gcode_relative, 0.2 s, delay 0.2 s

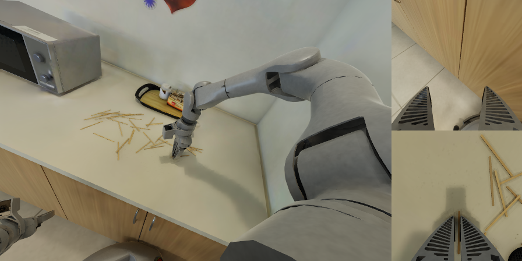R 481 -344 15, 0 0 -100, 99 -11 0, 11. L 455 224 -177, 53 -2 -85, -2 -100 1, 119. Base. Head -33 45. Camera 60 -10 641, 57 -54 -62, -45 -84 32

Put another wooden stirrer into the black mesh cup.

T1 G91 G1 X-0.2 Y0.3 Z0.3 A0.0 B0.0 C0.0 S2.0
